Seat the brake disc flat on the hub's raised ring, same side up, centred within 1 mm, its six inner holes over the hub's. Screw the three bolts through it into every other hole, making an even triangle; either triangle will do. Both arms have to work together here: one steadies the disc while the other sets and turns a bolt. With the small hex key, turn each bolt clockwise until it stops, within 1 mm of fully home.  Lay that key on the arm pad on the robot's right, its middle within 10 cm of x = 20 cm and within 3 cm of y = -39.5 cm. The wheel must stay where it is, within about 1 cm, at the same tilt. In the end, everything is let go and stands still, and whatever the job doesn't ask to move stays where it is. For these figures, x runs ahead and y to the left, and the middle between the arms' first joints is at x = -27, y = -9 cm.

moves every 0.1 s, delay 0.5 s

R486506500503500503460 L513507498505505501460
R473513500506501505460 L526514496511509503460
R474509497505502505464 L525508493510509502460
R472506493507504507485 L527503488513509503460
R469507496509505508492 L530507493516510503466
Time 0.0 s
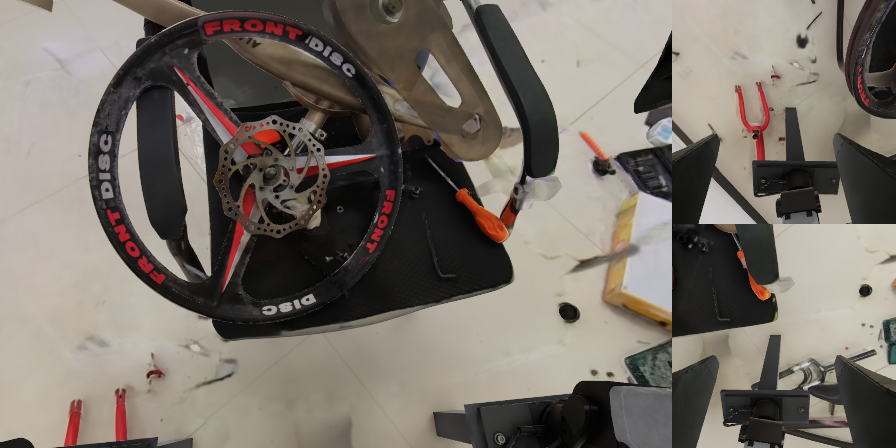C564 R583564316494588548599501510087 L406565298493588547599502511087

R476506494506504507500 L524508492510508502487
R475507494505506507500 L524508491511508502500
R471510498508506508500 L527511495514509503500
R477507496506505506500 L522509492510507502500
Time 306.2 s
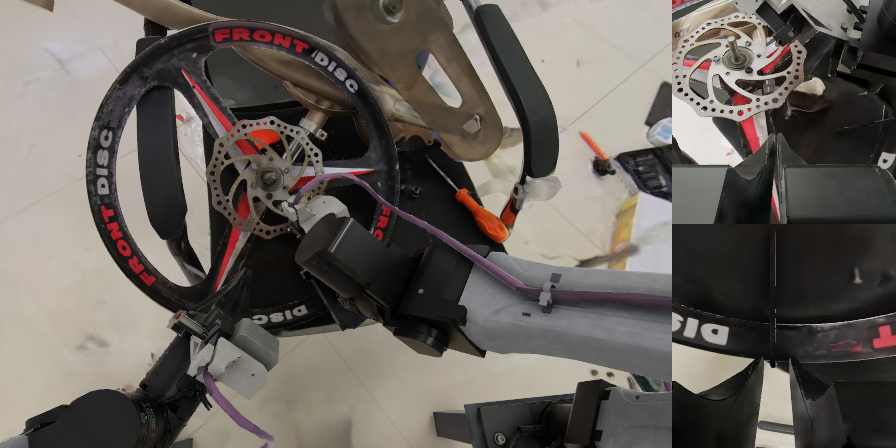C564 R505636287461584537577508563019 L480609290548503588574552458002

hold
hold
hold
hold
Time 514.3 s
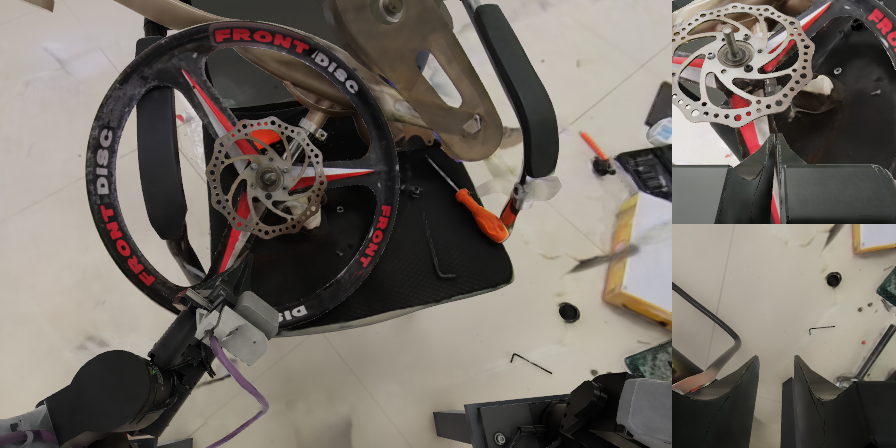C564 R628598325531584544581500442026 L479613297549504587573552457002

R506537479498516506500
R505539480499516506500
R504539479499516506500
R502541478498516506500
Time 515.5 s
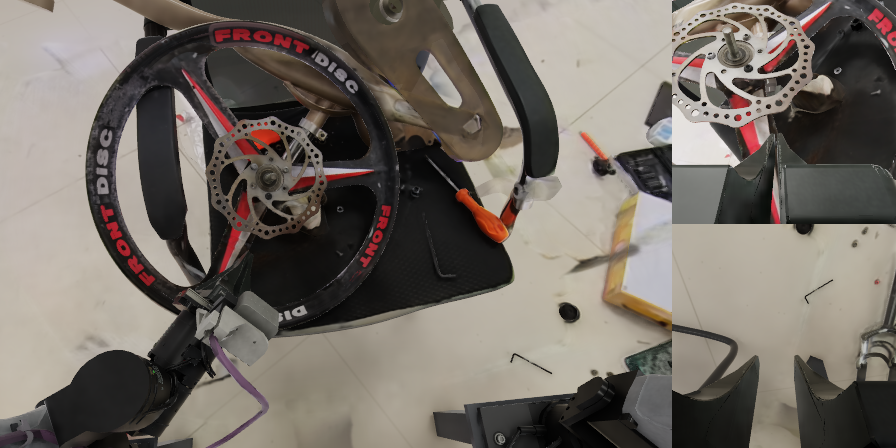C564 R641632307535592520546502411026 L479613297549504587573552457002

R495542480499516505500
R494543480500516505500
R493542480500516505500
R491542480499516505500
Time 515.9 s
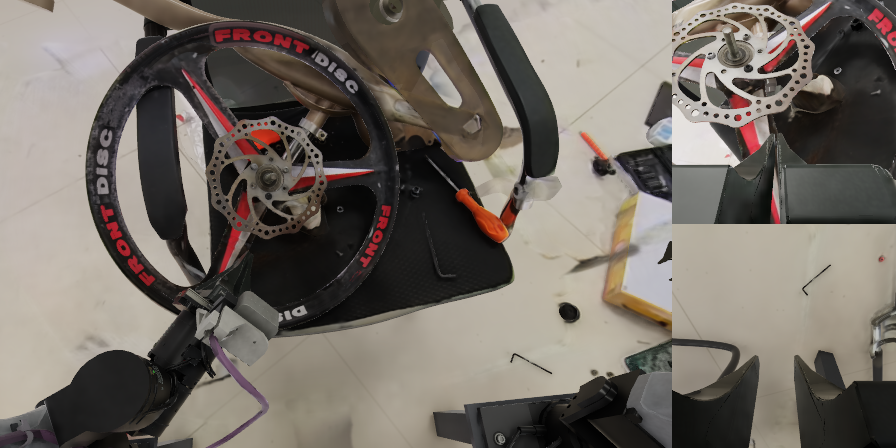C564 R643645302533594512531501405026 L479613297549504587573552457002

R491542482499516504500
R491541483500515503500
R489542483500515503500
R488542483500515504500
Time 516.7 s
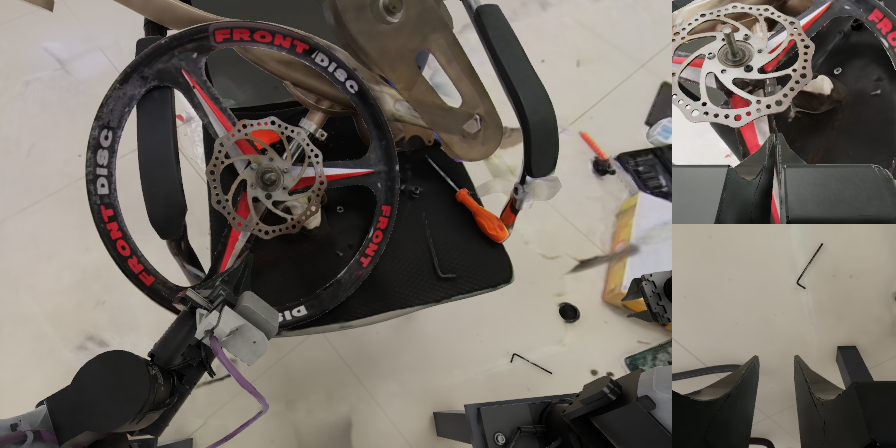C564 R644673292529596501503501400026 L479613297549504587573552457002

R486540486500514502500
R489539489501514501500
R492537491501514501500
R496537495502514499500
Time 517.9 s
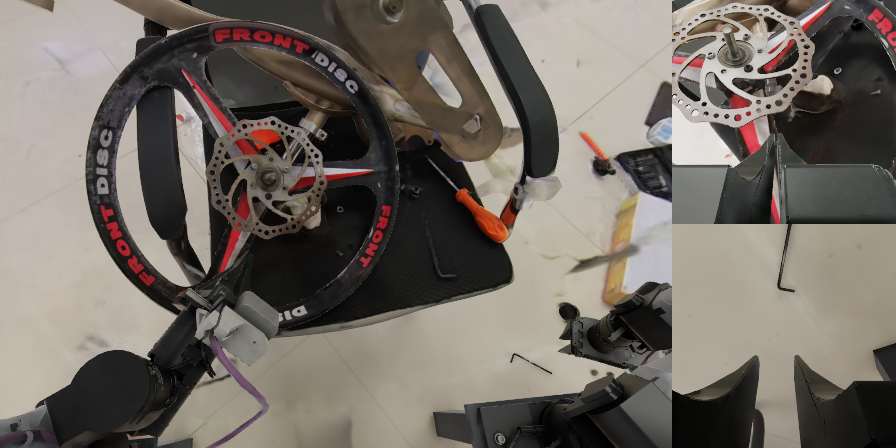C564 R635716282521597490468498405026 L479613297549504587573552457002

R503508501502506498500
R501509500502506499500
R499508499501505499500
R500507499501505499500
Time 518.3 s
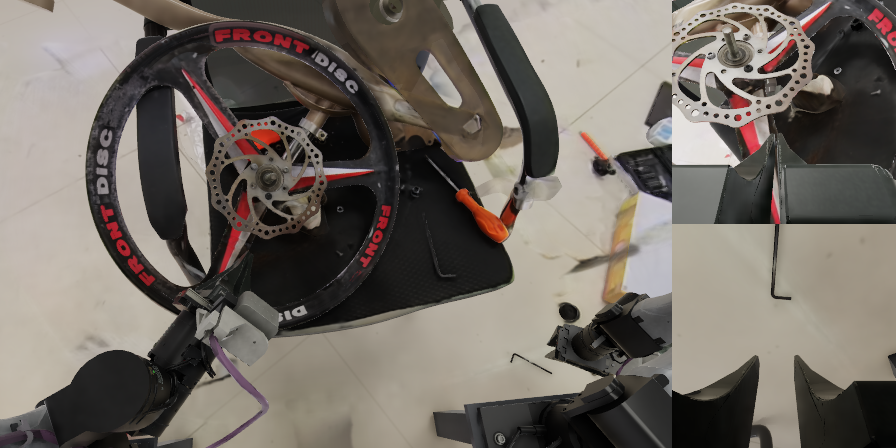C564 R633725280520597489461498408026 L479613297549504587573552457002

R501507500501505498500
R501507500502505498500
R501505500502504499500
R501502501501504499500
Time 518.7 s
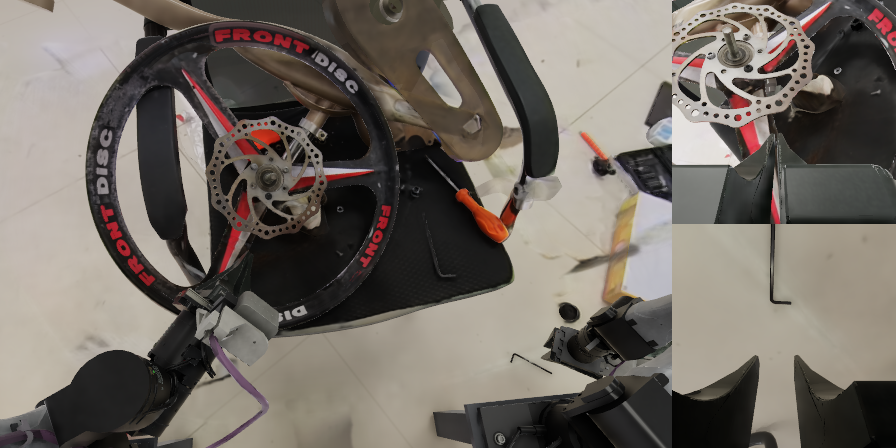C564 R633728280520597488457498410026 L479613297549504587573552457002

R502499502502503499500
R502498502502503499500
R501498501
R501498501
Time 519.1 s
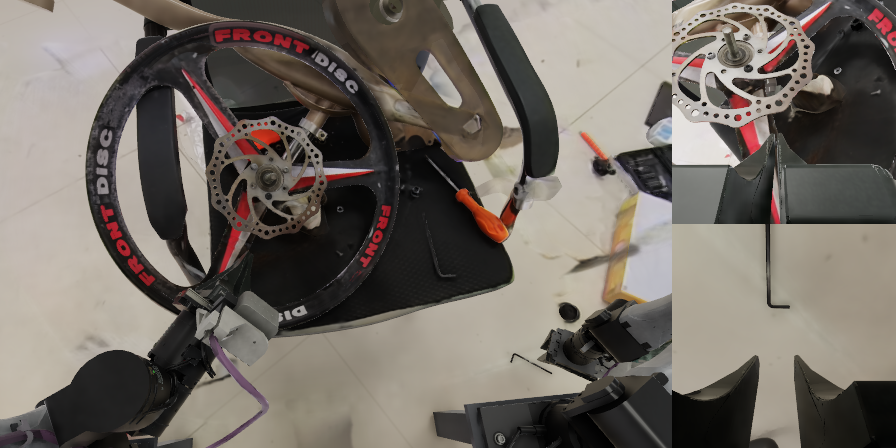C564 R633731279520597488455498411026 L479613297549504587573552457002

R500498501
R499498501
R498498500
R498498500
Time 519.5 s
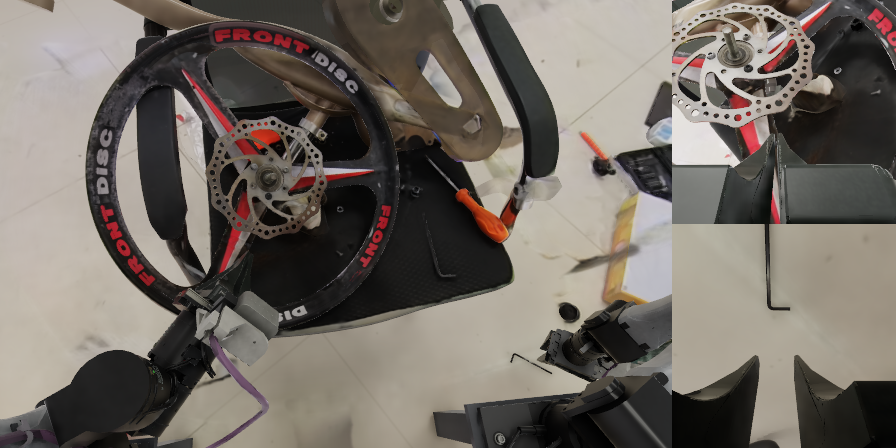C564 R633731279520597488454498411026 L479613297549504587573552457002

hold
hold
R501499502
R501499502
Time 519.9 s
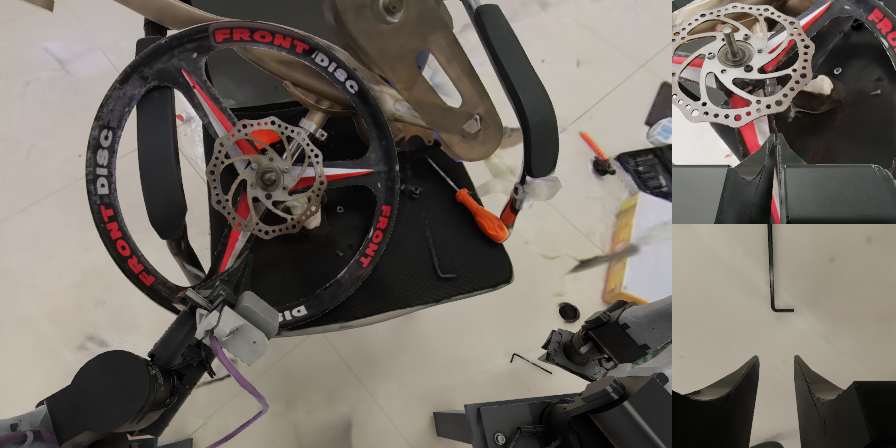C564 R634731280521597488453500412026 L479613297549504587573552457002

R502499502
R502499502
R502499501
R502499501
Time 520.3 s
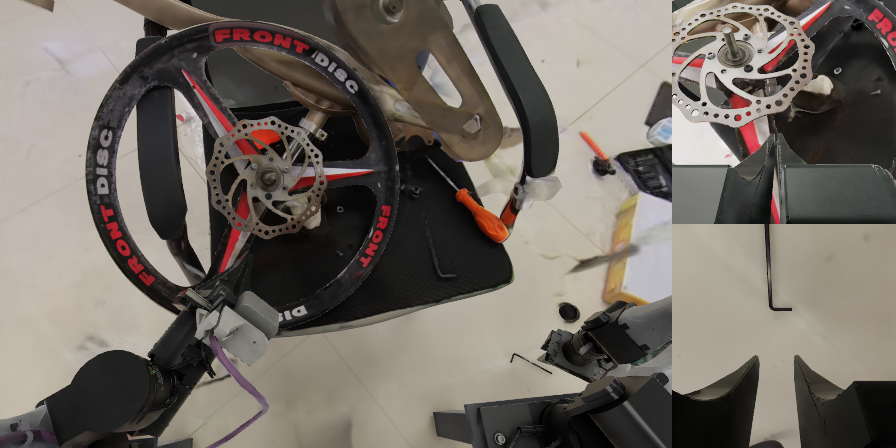C564 R633731279521597488452500412026 L479613297549504587573552457002

R501499501
R502499501
R501499501
R501499501
R501499501
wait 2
R501499501
R506509500500499500493
R511520499499499500493
R513529498499499500495
R506534493
R494530487497498504500
R491527487497498504500
R494524491497498503500
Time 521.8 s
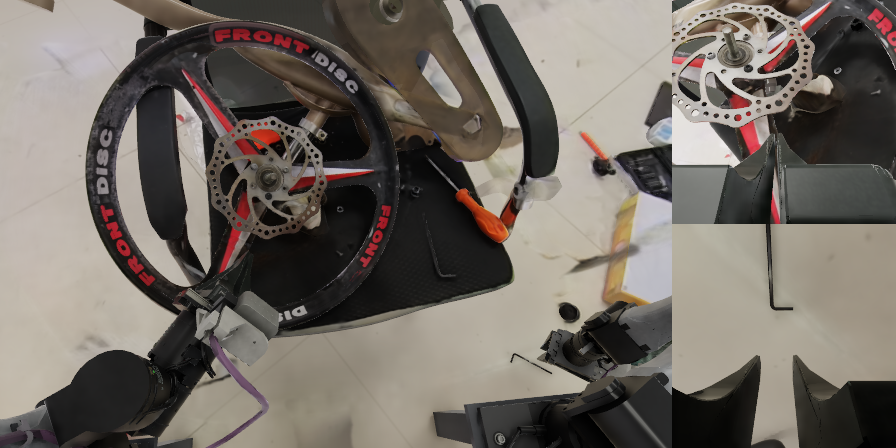C564 R636732281522597490452502412020 L479613297549504587573552457002

R495523492498498503500
R494521492498498503500
R491517491498499503500
R490517491498499503500
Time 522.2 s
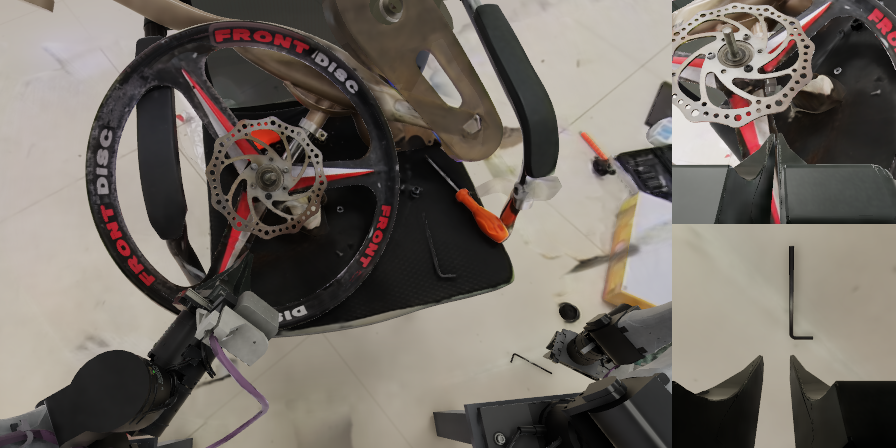C564 R641739281523597490452503413019 L479613297549504587573552457002

R490518491498499504500
R491519491497499504500
R491519491498498503500
R491517492498498503500
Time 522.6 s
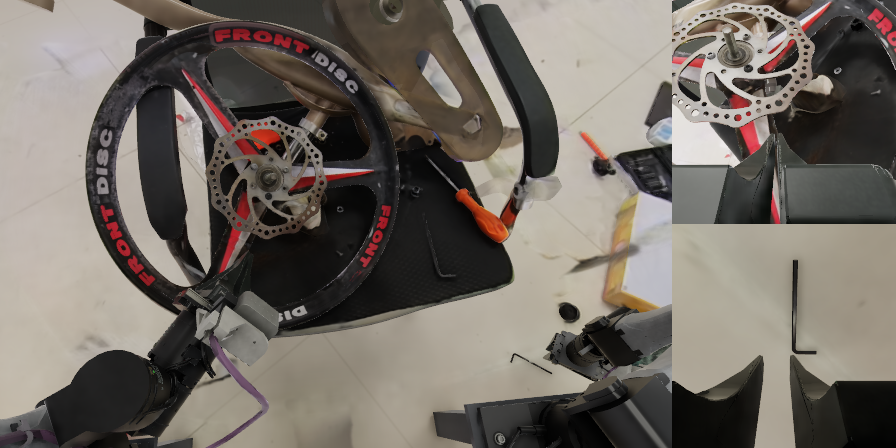C564 R643742281524597490452503412019 L479613297549504587573552457002

R488514491498499503500
R489512492498499503500
R488511492498499503500
R488511492498499503500
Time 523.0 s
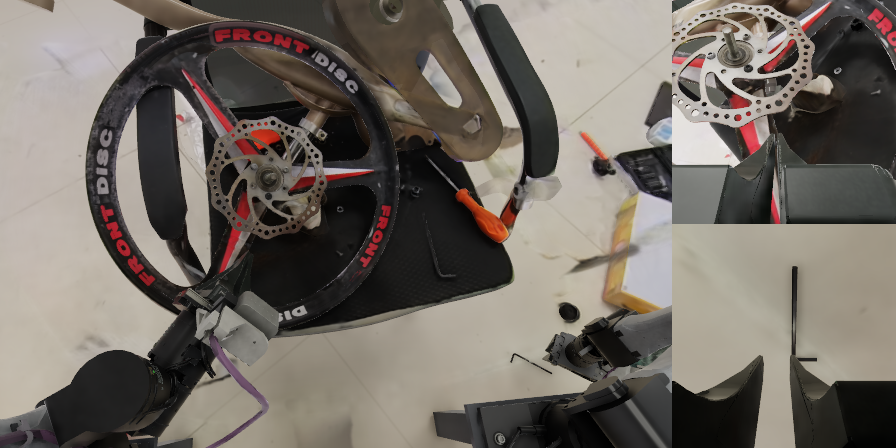C564 R644745281524597490452503412019 L479613297549504587573552457002

R488511492498499503500
R489509492498499503500
R493505495
R499502499
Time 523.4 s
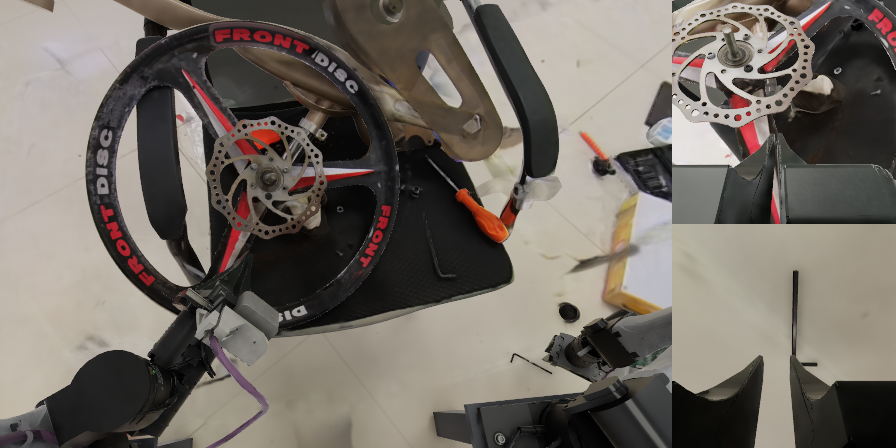C564 R644745280524597490452503412019 L479613297549504587573552457002

R502500501
hold
hold
hold
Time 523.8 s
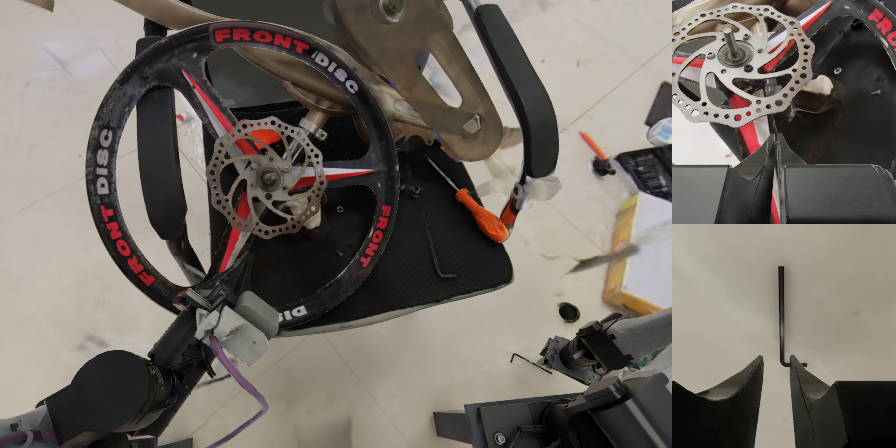C564 R641748278521597489453500412019 L479613297549504587573552457002

R498503501
R498505502
R498507502
R497507502
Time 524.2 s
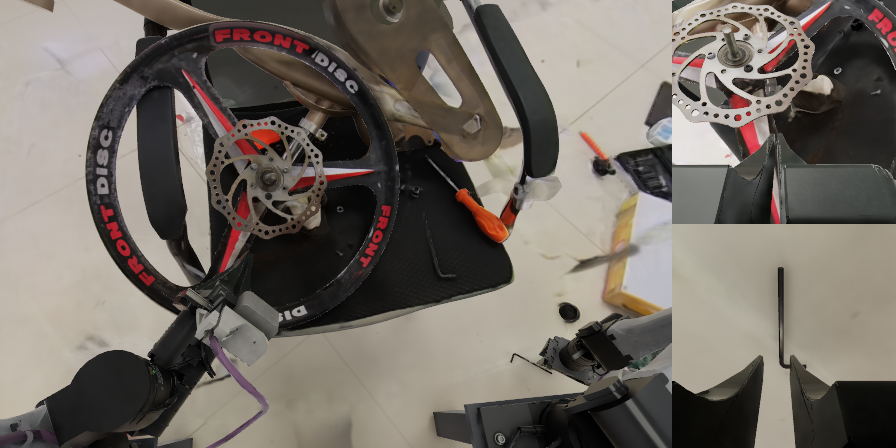C564 R641748278521597489453500412019 L479613297549504587573552457002

R497507502
R497507502
R497507502
R497507502
R497507502
R497507503
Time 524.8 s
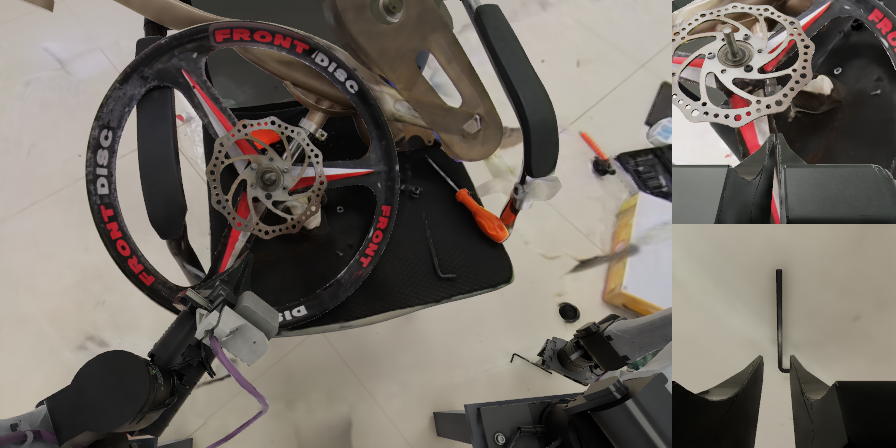C564 R641751278521597489453500412019 L479613297549504587573552457002

R497507503
R497507503
R498507503
R498507503
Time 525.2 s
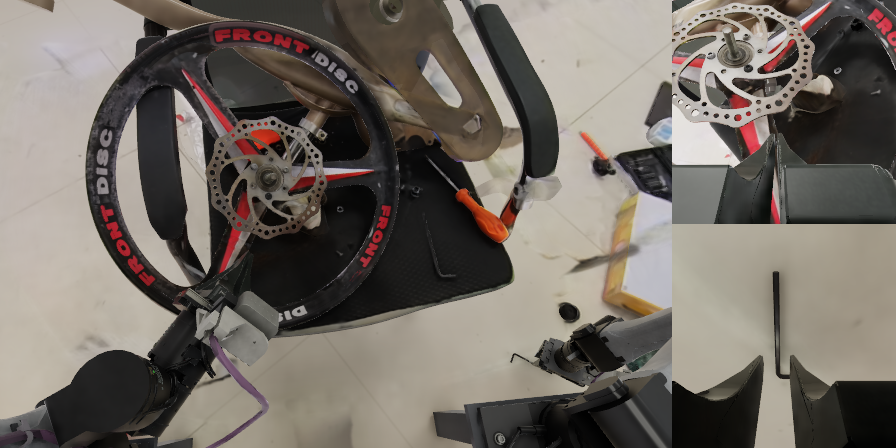C564 R641753278521597489453500412019 L479613297549504587573552457002

R498507503
R498507503
R498508503
R498508503
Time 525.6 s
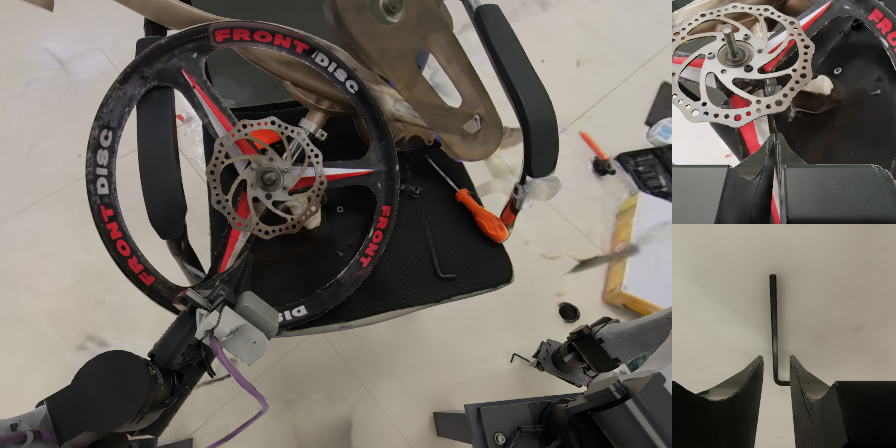C564 R640755278521597489453500412019 L479613297549504587573552457002

R498507503
R498507503
R500500500
R500500500
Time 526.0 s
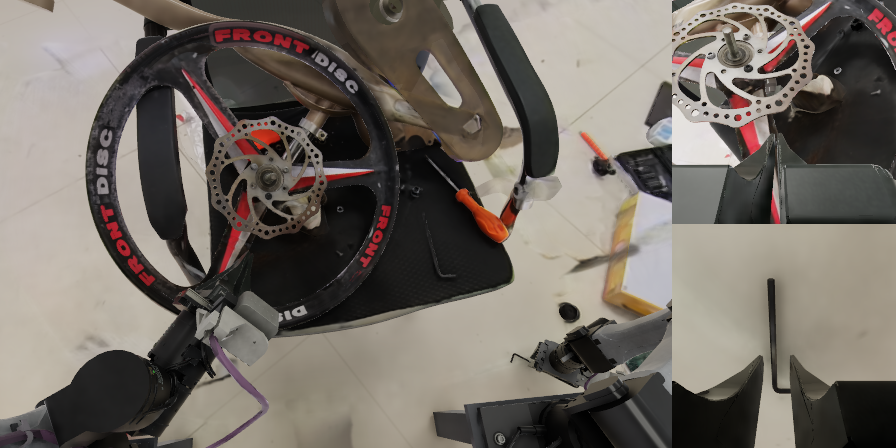C564 R640758278521597489453500412019 L479613297549504587573552457002

R498499500
R498498501
R498497501
R497496501
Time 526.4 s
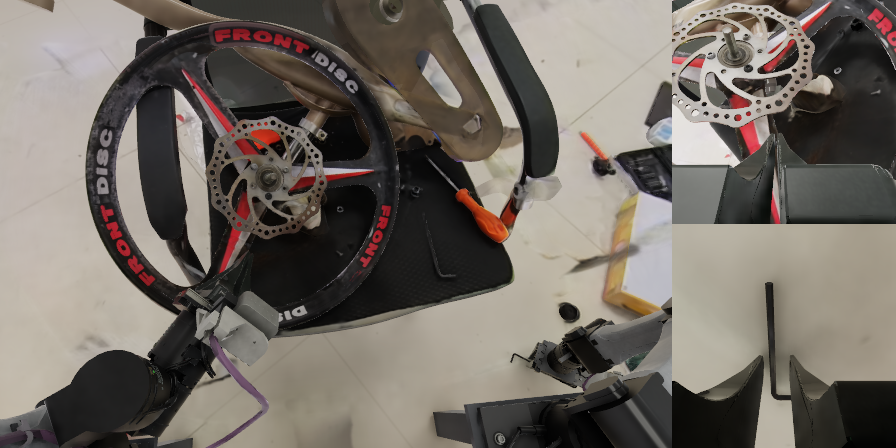C564 R640759278520597488453499412019 L479613297549504587573552457002

R497496500
R498496501
R500496502
R501496502
R501496502
R502496503
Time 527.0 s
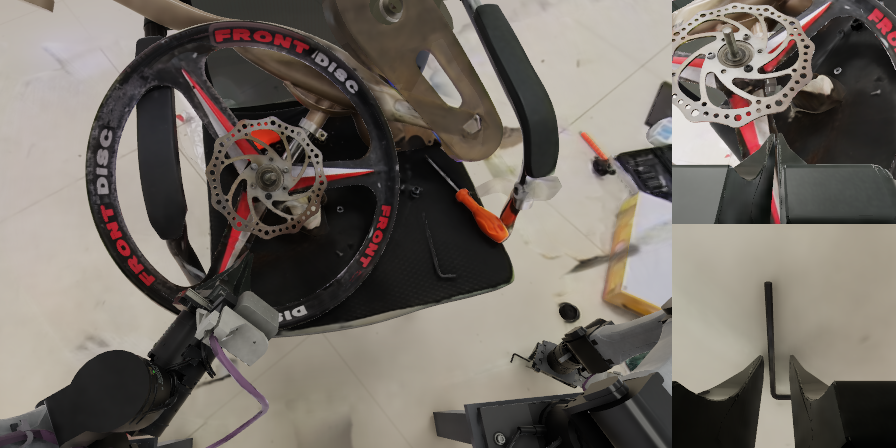C564 R639759277520597488453499412019 L479613297549504587573552457002

R505496505
R506496505
R507496504
R508496504
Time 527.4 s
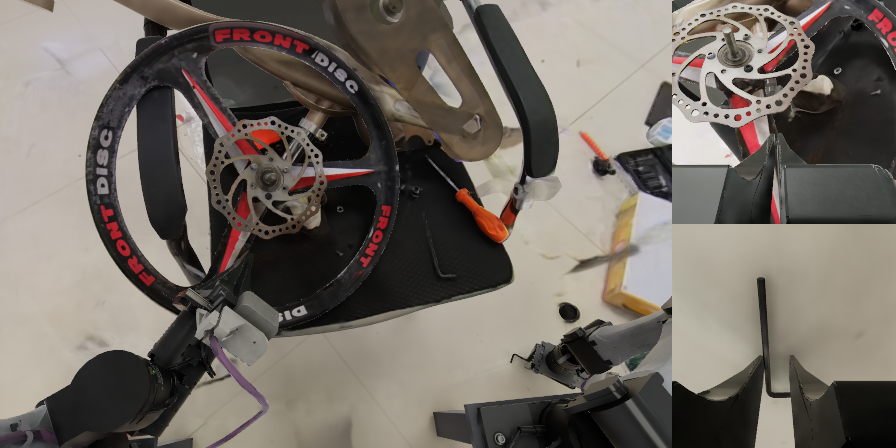C564 R638759276519597488453498412019 L479613297549504587573552457002

R507497504
R504498502
R502500501
hold
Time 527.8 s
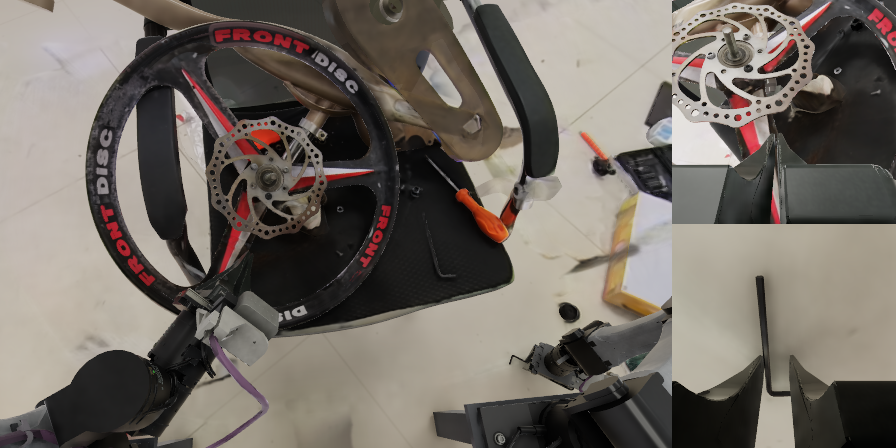C564 R638759276519597488453498412019 L479613297549504587573552457002

hold
R500501500
R500503500
R500504500
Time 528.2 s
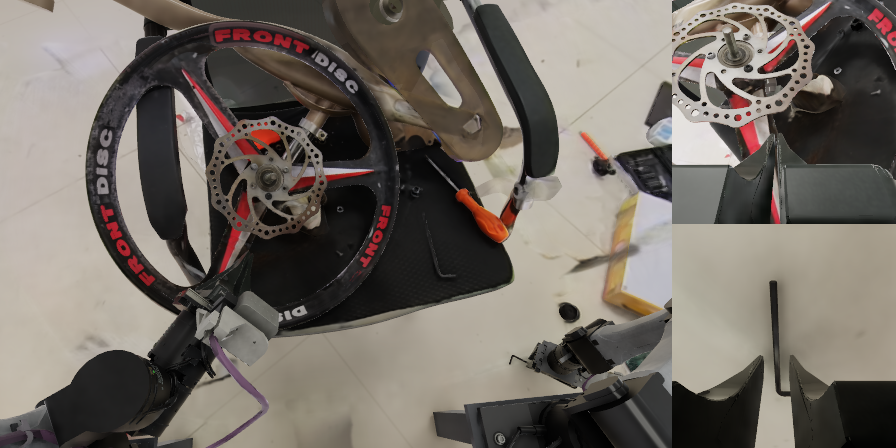C564 R639758277521597488453499412019 L479613297549504587573552457002

R500505500
R500505499
R498506498
R496506497
R495506497
R493506496
R493506496
R493506495
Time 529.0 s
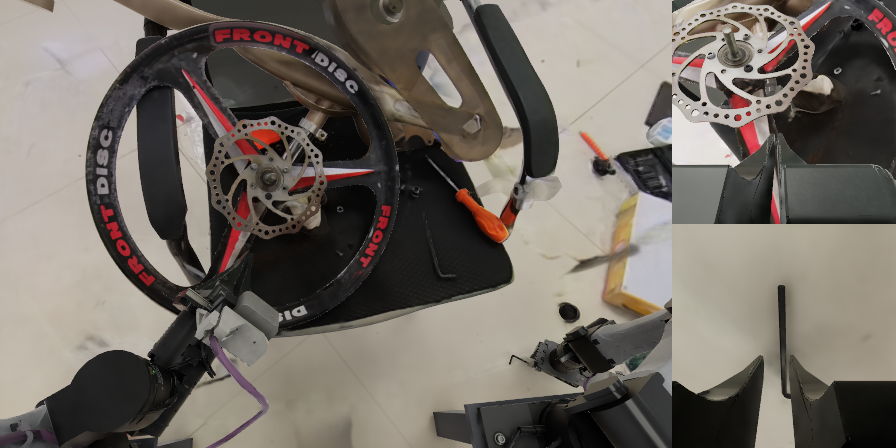C564 R641758278522597489453500412019 L479613297549504587573552457002

R491506495
R491506495
R491505494
R496501497
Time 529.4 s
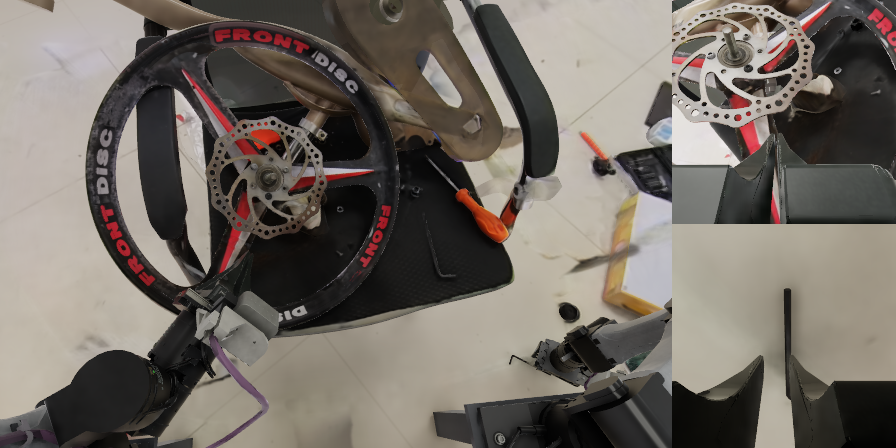C564 R642758279522597489453501412019 L479613297549504587573552457002

R501498500500499501500
R502498501
R501498501
R501498502
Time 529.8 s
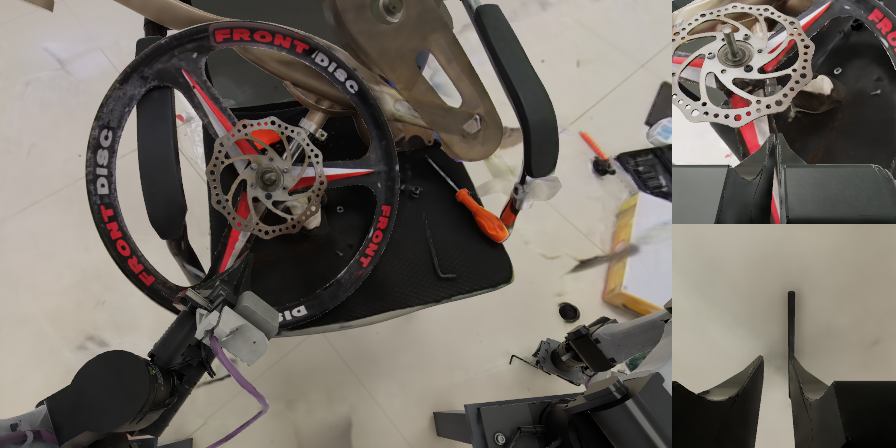C564 R642758279522597489453501412019 L479613297549504587573552457002

R501498502
R501498501
R501498501
R501498502
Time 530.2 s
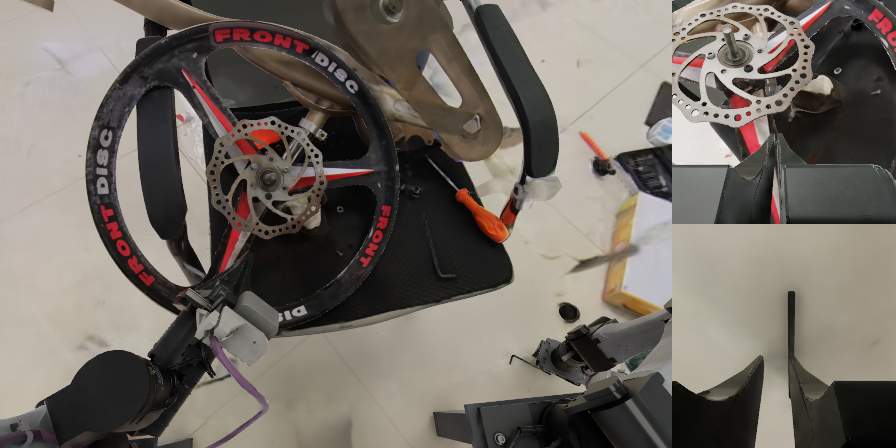C564 R642758279522597489453501412019 L479613297549504587573552457002

R500498502
R501498502500499500520
R501498501500499500520
R501498501500499500512
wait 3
R499500499
R498501499
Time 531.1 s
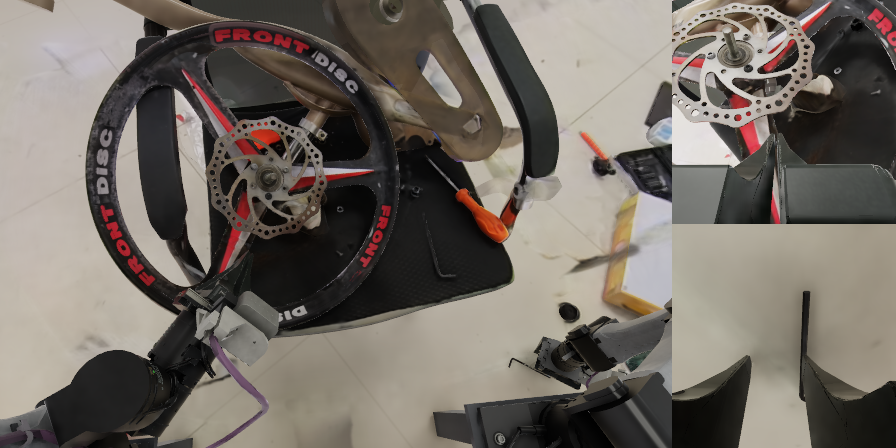C564 R642758279522597489453501412038 L479613297549504587573552457002

R495502497499500501500
R492504495
R492504495
R490505494499500502500
R487506492498500503500
R486506492498500503500
R486507492498500503500
R485508491498500503500
R485508491498500503500
R486508492
R486507492
R486507492
R486507492
R486508492
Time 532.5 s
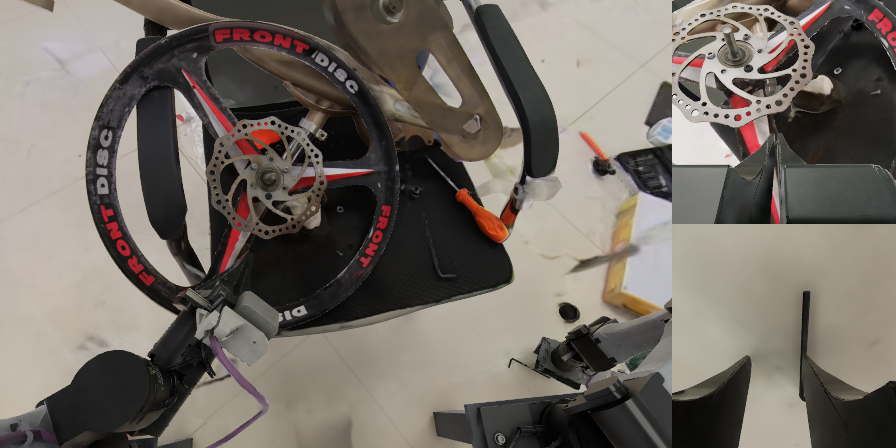C564 R642758279522597489453501412038 L479613297549504587573552457002

R487507492
R487507492
R495501497499500501500
R503495502500500500500
R502493501
R502491501
R498491498500499501500
R499491498
R501490499
R505490502501498498500
R509490505502498497500
R512491506502499497500
R511492505502499497500
R510493503502499497500
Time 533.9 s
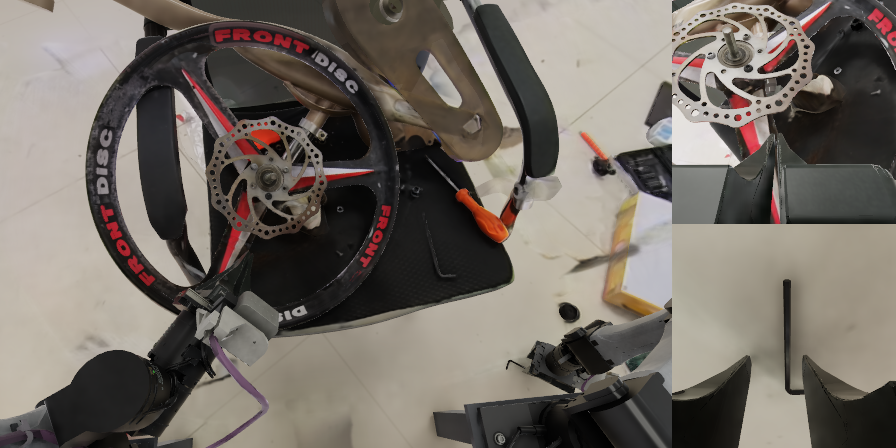C564 R636758275518598487453496412038 L479613297549504587573552457002

R509493503502499497500
R510494504502499498500
R510494504
R511494504
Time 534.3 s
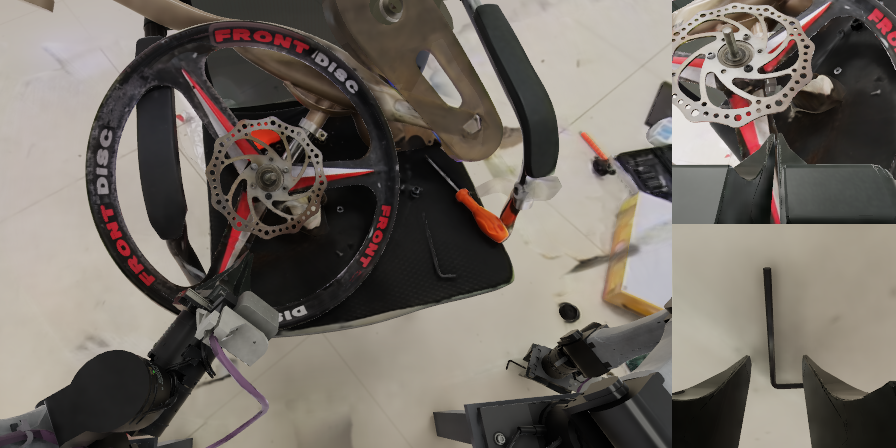C564 R634758274517598487454496411038 L479613297549504587573552457002

R511494505502500498500
R511494505502500498500
R511494505502500498500
R510495505
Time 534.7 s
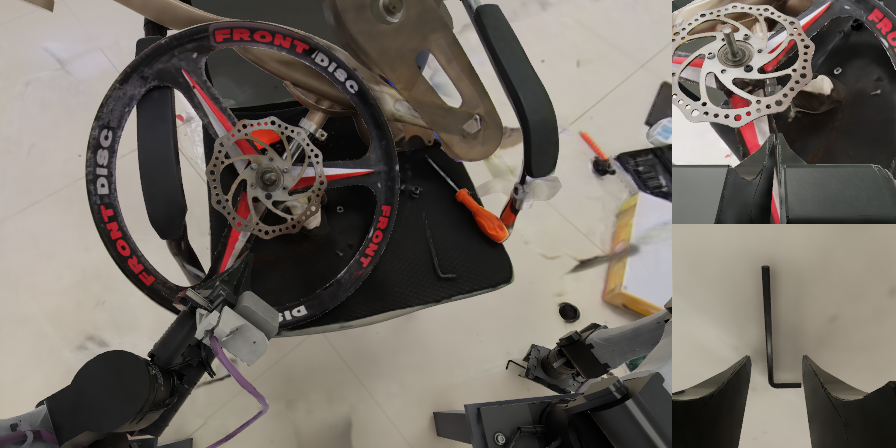C564 R634758274518597487455497411038 L479613297549504587573552457002

R508496504
R503498503
hold
R498500499
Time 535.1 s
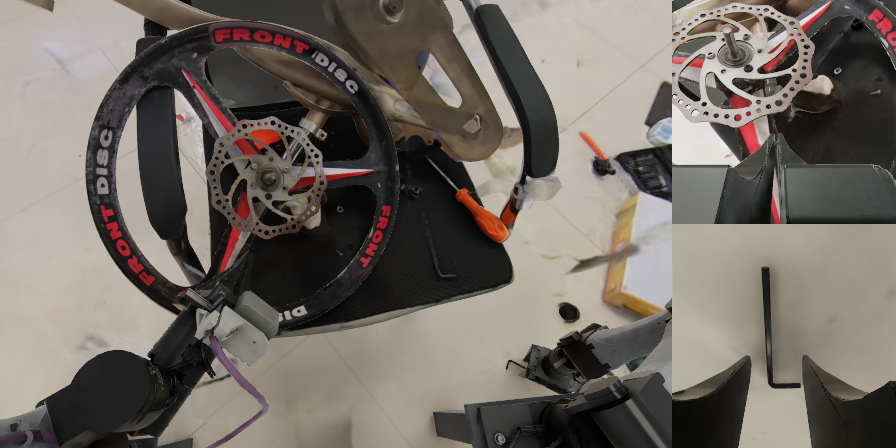C564 R635757274519597487455497411038 L479613297549504587573552457002

hold
hold
hold
hold
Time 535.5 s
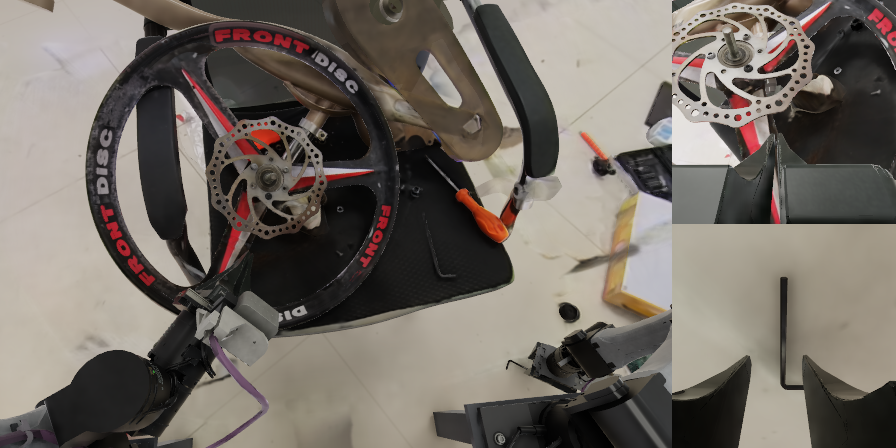C564 R637756275520597489455499411038 L479613297549504587573552457002

R500503500
R500505500
R500507500
R500509500
R499510499
R494512497
R489513494
R486514492498500503500
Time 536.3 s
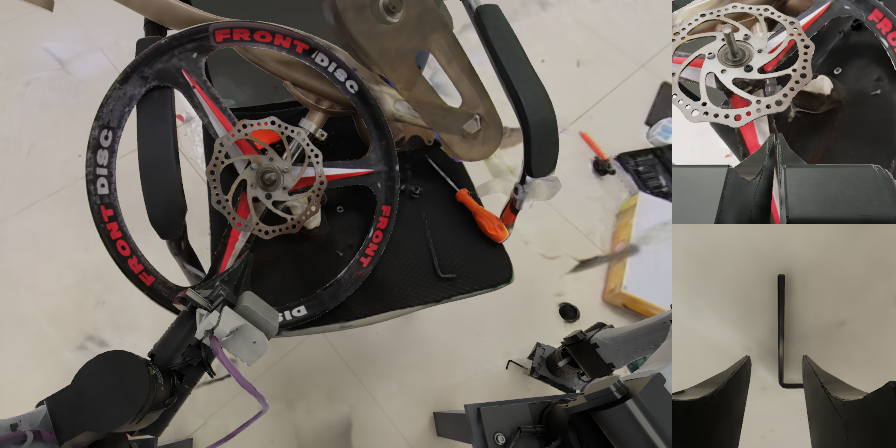C564 R637756275520597489455499411038 L479613297549504587573552457002

R484514491498500503500
R484513491498500503500
R485512491498500503500
R486511492498500503500
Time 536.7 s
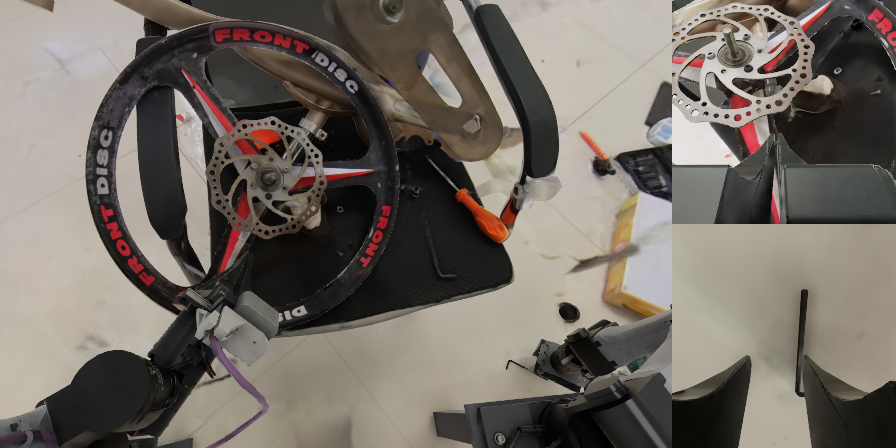C564 R641756278523597491455502411038 L479613297549504587573552457002

R486510493498500503500
R487508493498500503500
R491505495
R495504497
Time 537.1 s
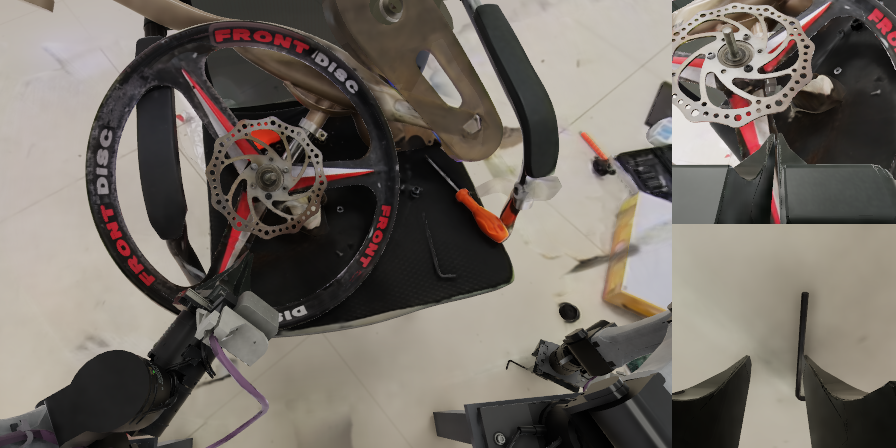C564 R640757277523597491455502411038 L479613297549504587573552457002

R494504497
R494504497
R495502497499500501462
R494501497499500501462
